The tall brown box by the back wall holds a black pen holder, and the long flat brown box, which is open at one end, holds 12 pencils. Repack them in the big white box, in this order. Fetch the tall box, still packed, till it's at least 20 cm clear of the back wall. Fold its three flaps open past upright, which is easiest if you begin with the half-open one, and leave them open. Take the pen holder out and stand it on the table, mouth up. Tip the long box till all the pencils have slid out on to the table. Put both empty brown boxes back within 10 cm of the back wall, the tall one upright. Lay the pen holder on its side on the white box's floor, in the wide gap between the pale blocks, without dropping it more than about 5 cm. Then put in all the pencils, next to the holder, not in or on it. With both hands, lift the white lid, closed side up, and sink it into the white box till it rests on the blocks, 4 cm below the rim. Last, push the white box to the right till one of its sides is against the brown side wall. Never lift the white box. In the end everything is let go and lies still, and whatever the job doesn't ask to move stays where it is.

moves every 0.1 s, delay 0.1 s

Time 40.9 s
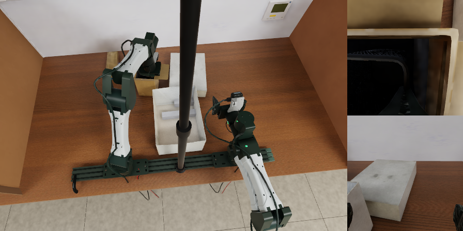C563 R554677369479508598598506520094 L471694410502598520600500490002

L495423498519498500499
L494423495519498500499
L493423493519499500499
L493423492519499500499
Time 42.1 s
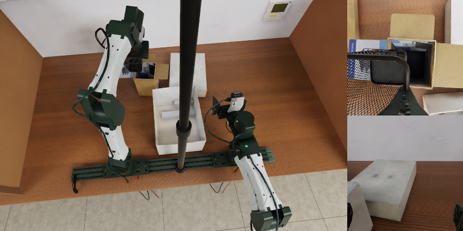C563 R554677369479508598598506520094 L460652404495587549600506500002

L444492481500490511499
L444495480498490511499
L445496479498490511499
L445498479498490510499
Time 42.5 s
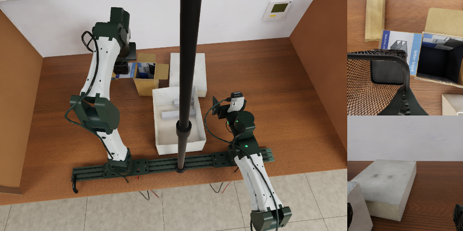C563 R554677369479508598598506520094 L446651400484587547599512510002

L446499479498491509499
L447502481497492507499
L449505482497494506499
L451510484497496504499
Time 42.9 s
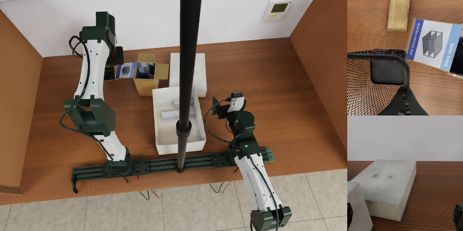C563 R554677369479508598598506520094 L431654395476588541597518519002

L455513485498497502499
L458515486498498500499
L461516486498499499499
L463518487498500498499
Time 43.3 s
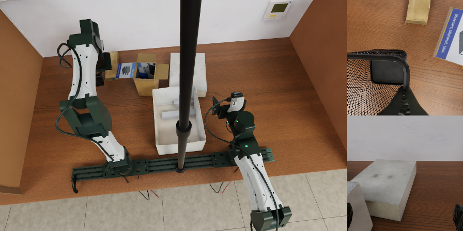C563 R554677369479508598598506520094 L417661392474590536595518524002

L464519487498501497499
L466521488498501497499
L466523489498501497499
L467527490497501496499
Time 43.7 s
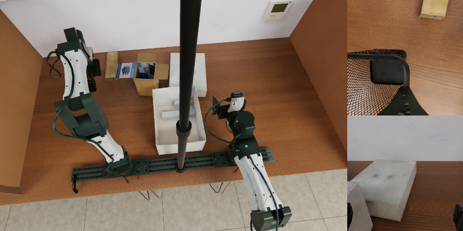C563 R554677369479508598598506520094 L405667390476591534595515526002

L467530490496501495499
L467535491496501495499
L467537491495500495499
L467536491495500495499
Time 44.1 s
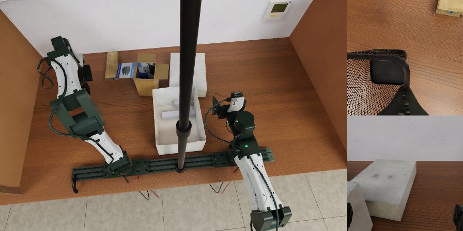C563 R554677369479508598598506520094 L394675387479592533595511528002

L467535491496500495499
L467535490496499495499
L469534490496499495499
L479525492497499496499
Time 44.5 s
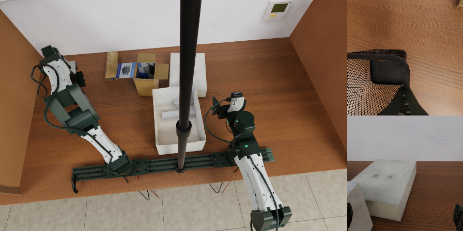C563 R554677369479508598598506520094 L384685385483594529595507531002

L480521493497499497499
L481516495498498497499
L478516496498497498499
L479511497499497499499
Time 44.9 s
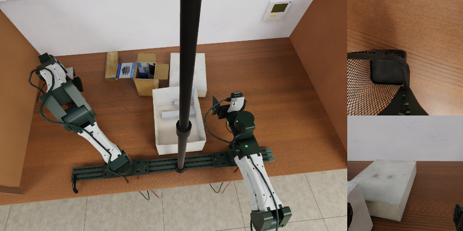C563 R554677369479508598598506520094 L379693383488596524594504533002

L484507499500498500499
L487505501
L489505502501499501499
L490507501500498501499
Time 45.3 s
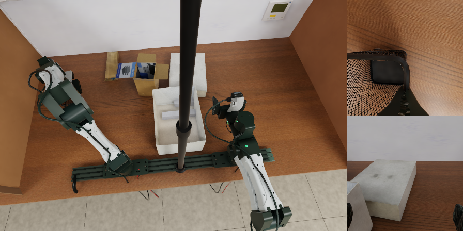C563 R554677369479508598598506520094 L377697383489597522594503535002

L491508499
L491508499
L492509497498498500499
L494509496
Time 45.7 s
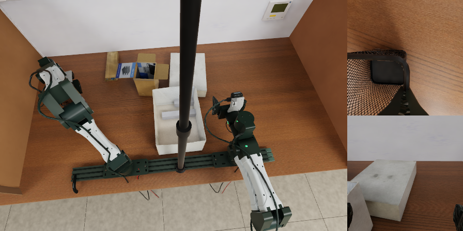C563 R554677369479508598598506520094 L376698384488597523594503535002

L494508496
L493503496
L493500496
L493500496
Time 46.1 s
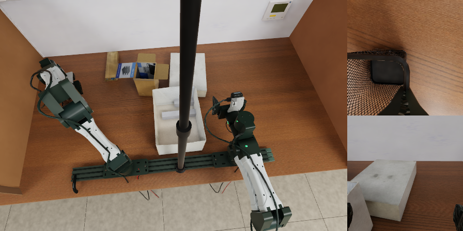C563 R554677369479508598598506520094 L376700384489597522594502535002

L493500496
L493500496
L494500497
L496499498
L498499500
hold
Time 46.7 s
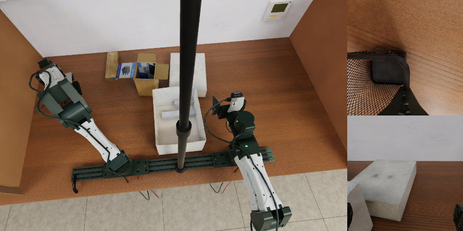C563 R554677369479508598598506520094 L375701383489597521593503536002

hold
hold
hold
L500500500500500500540
L500500500500500500540
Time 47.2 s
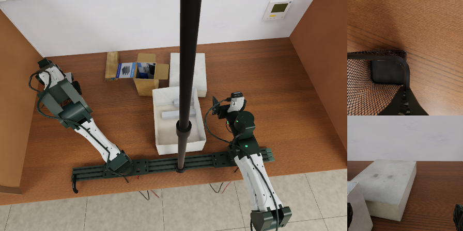C563 R554677369479508598598506520094 L375700383489597521593503536010

L500500500500500500540
L501501499500500500540
L502487497500500500535
L504473494500500500515
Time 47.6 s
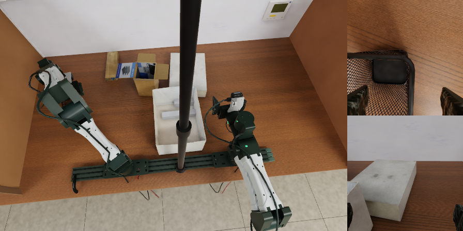C563 R554677369479508598598506520094 L375700383489597521593503536075

L507469509504503503500
L509469525510506506500
L514472534512507507500
L521474542513509508500
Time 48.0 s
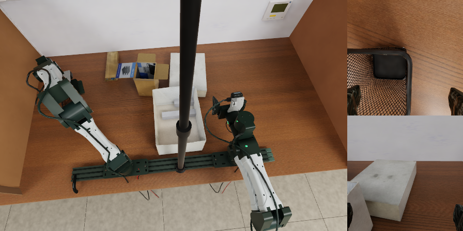C563 R554677369479508598598506520094 L375697384489597521594503535084

L524477546514510507500
L523481544514509505500
L522488542513508502500
L524495542512507500500
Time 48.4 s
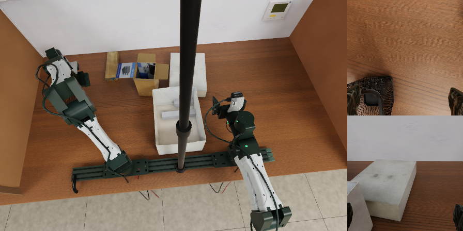C563 R554677369479508598598506520094 L380694397484593533596507527084

L526501543511507498500
L528509543508507496500
L528513542507506495500
L527512543507506496500
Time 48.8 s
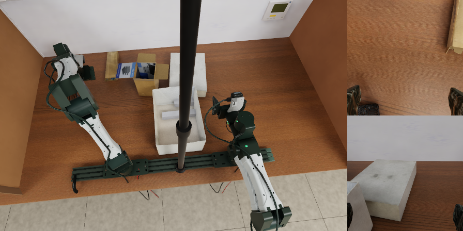C563 R554677369479508598598506520094 L384695410485589543597506523084

L528509543507505497500
L528507543507505497500
L528507543506505497500
L528508543506505497500
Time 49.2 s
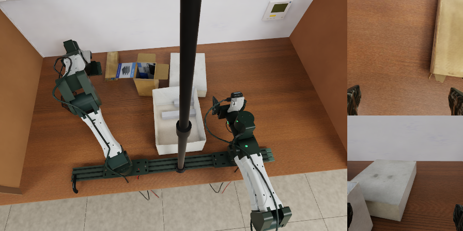C563 R554677369479508598598506520094 L389699422488587548598503519084

L528508543506505498500
L528508542506505498500
L523505530505504498500
L521504527504503498500
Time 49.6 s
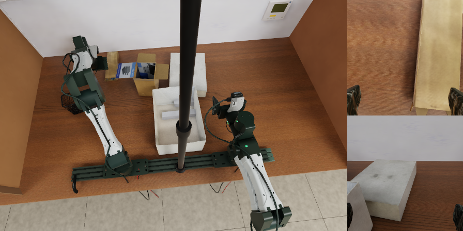C563 R554677369479508598598506520094 L395702435490585552599502516084

L519502526504503498500
L520503528504504499500
L520505518502504499500
L520507515502504499500
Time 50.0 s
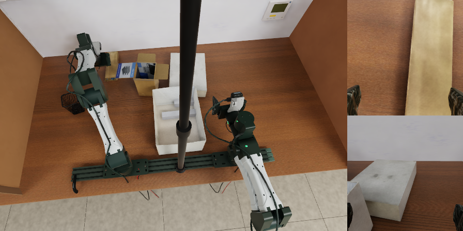C563 R554677369479508598598506520094 L397702442490582556599501516084

L517505514502504499500
L516504516503504499500
L516503515503504499500
L517504514503504499500
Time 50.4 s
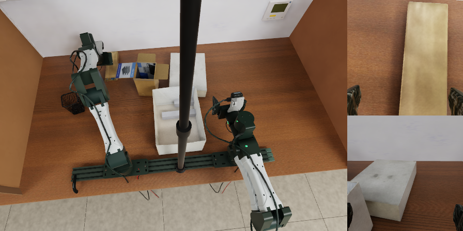C563 R554677369479508598598506520094 L398704445491582557599501514084

L517503515503504499500
L517502515503504499500
L517502514503504499500
L515502510502504499500
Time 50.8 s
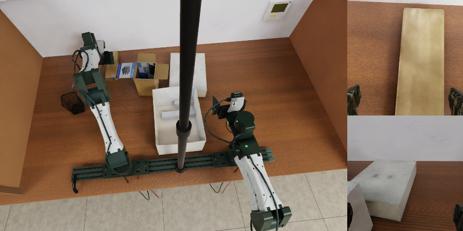C563 R554677369479508598598506520094 L400704448491581558599501513084

L514502508502503499500
L513501507502503499500
L513502506501503499500
L513502506501503499500
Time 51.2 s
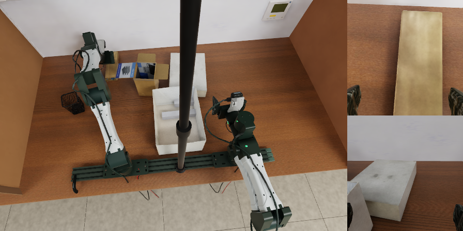C563 R554677369479508598598506520094 L400704449491580559599501513084

L513502506501503499500
L512502504501503499500
L508501503
L503500501
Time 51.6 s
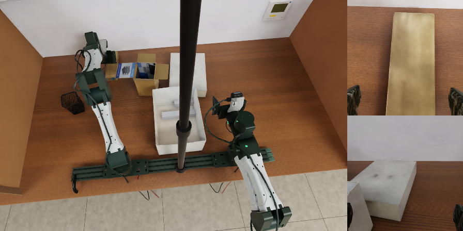C563 R554677369479508598598506520094 L403705451493580560599501511084

L500502499
L499502499
L499502499
L499502499
L499502499
L499502499
L499501499
L499501499
L499501499
L499501499
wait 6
L500512502
L500522505
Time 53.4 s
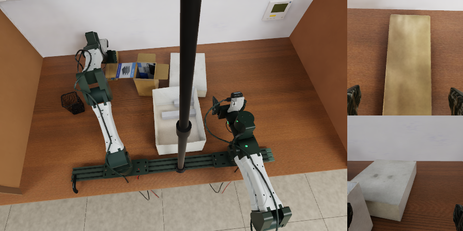C563 R554677369479508598598506520094 L403704451493579561599500510084

L500530506
L501532504
L502525504
L501511504
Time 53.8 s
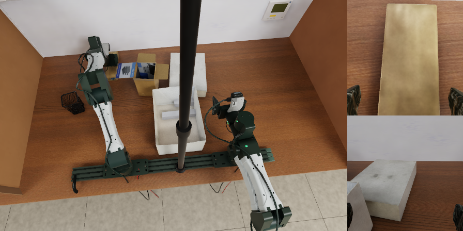C563 R554677369479508598598506520094 L403714453494580560599500510084

L502505505
L501503506
L502506506501501500500
L502507506
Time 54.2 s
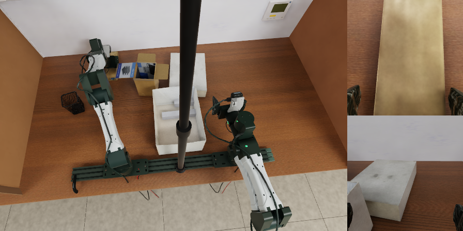C563 R554677369479508598598506520094 L403718453494580559599500510084

L502503508
L502498510503501501500
L501494511504501501500
L502492510504501501500
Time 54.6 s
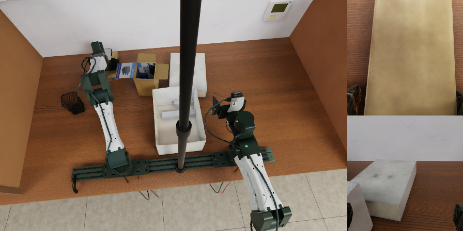C563 R554677369479508598598506520094 L403722453494582557599500510084

L502492508503501501500
L502491507503501501500
L502491507503501500500
L502491507
L502491507
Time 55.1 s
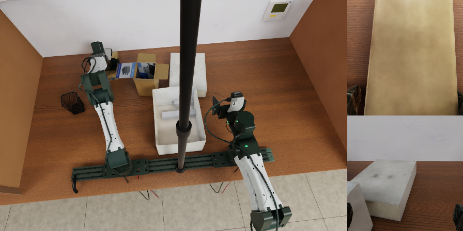C563 R554677369479508598598506520094 L403723453494581558599500510084

L502492506
L502495504
L502498502
L503501500
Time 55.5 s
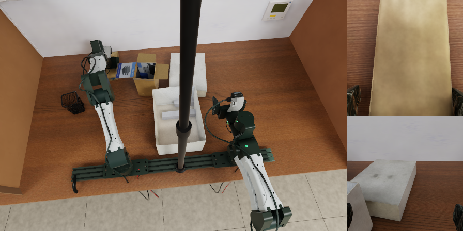C563 R554677369479508598598506520094 L403720455494580560600500510084

L503502500
L502502500
hold
hold
hold
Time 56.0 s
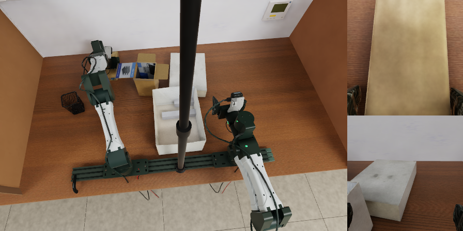C563 R554677369479508598598506520094 L403721455495580560600500509084

hold
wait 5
L500499499500500501460
L500499499500500501460
L499499499500500500460
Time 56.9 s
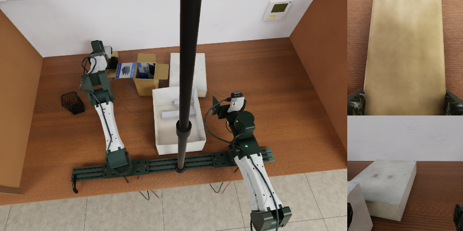C563 R554677369479508598598506520094 L403721455495580560600500509065

L500499499500500500460
L500499499500500501460
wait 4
L497488493500499500490
L495477487
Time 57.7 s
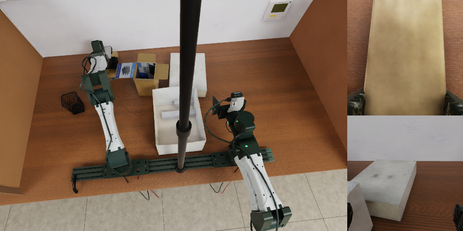C563 R554677369479508598598506520094 L403721455495580560600500509065

L490475476500497500490
L485473469502495501490
L480473466503494501490
L474473465504492501490
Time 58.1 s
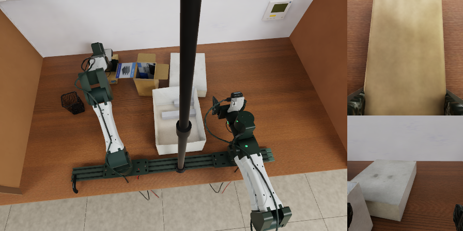C563 R554677369479508598598506520094 L405720447495581558600499509065

L472472465505491501490
L473472464505490501490
L479474463505491501490
L483476464506491501490
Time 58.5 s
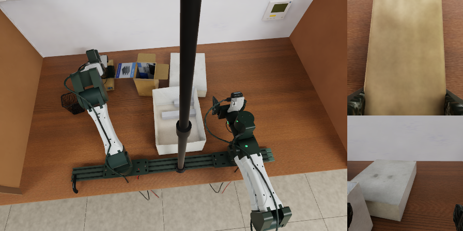C563 R554677369479508598598506520094 L401718434491581558599500515065

L487479463505490500490
L489482462505490500490
L489482475504491500490
L489483478504491500490
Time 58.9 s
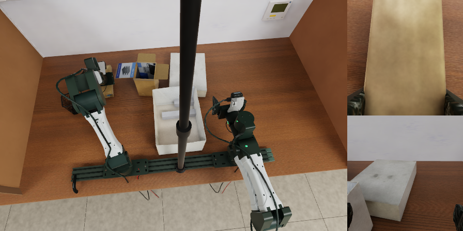C563 R554677369479508598598506520094 L401717422487579560598500520065

L489483480505492500490
L490485477505492500490
L489484485504493500490
L489484488504493500490
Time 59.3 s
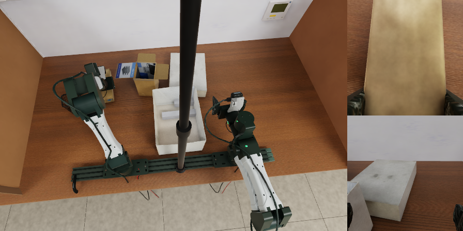C563 R554677369479508598598506520094 L402717415485579560597500524065

L489484489504493501490
L489484488504493501490
L489484490504494500490
L489484492504494500490
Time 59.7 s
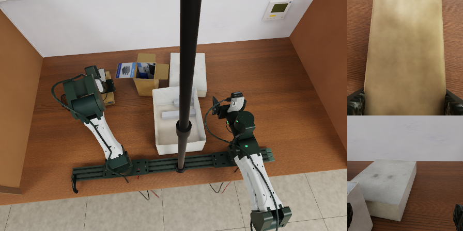C563 R554677369479508598598506520094 L403717411483578560596500526065

L489485492504494500490
L489485492505494500490
L489485493504494500490
L489485496504495500490
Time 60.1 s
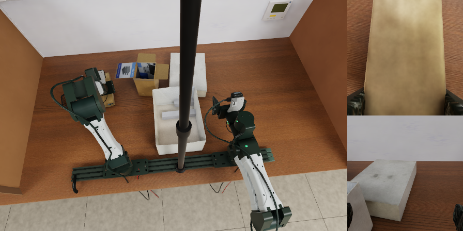C563 R554677369479508598598506520094 L403717408482578560596500528065

L489485499504495501490
L489486499504495501490
L489486500504495500490
L489485500503496500490
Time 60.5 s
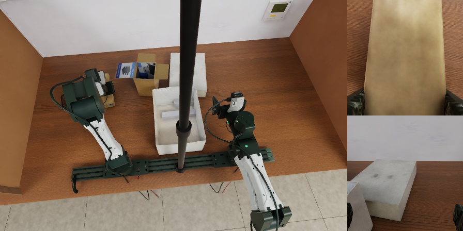C563 R554677369479508598598506520094 L403717407481578560596500529065

L491487501503496500490
L494492501
L498497501
hold
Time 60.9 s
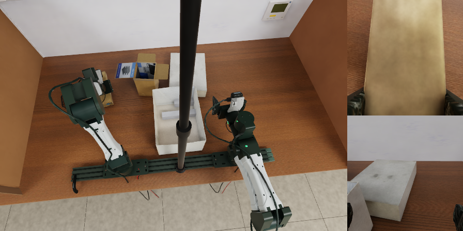C563 R554677369479508598598506520094 L400713407479576562595500532065

L499499501
L499498501
L499499501
L499498501
L499498501
L499498502
L500498502
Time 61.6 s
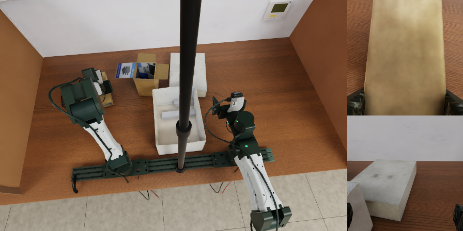C563 R554677369479508598598506520094 L400714407479576561594499533065

L500498502
L500498502
L500498502
L500498502
L500498502
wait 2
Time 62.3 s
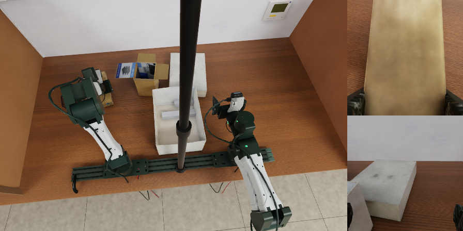C563 R554677369479508598598506520094 L400713407479576562594499533065

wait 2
L502496495507501503490
L504492490515501505490
L507493480518501505490
L510502471515501504490
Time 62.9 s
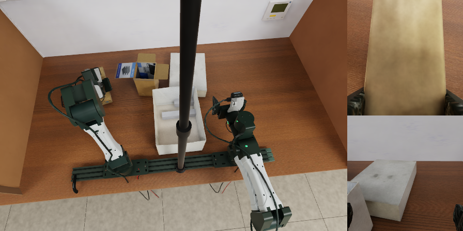C563 R554677369479508598598506520094 L399707409474564573594501533065

L509508472512501503490
L510508475510501502490
L510505478510502502490
L510503479511502502490
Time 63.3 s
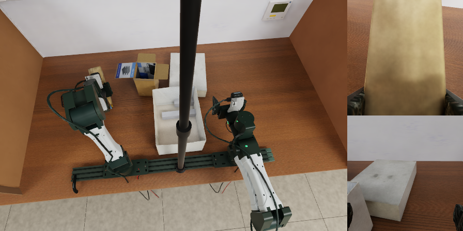C563 R554677369479508598598506520094 L400703403469545584594502534065

L509503480511502501490
L510507479509502501490
L510512479508502500490
L510519478506502499490
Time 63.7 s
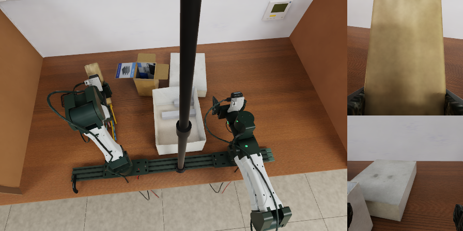C563 R554677369479508598598506520094 L401694401466522592594502534065

L509531481499502497490
L508537485493502495490
L508539487490502495490
L508539487490502495490
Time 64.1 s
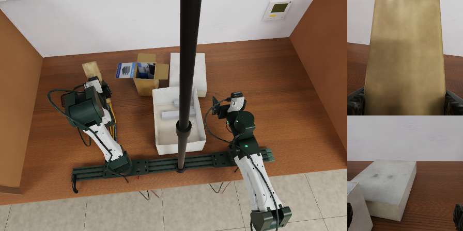C563 R554677369479508598598506520094 L401690399466510594594501534065

L508539487490502495490
L508539487489502495490
L507533489490501496490
L504517494495501498490
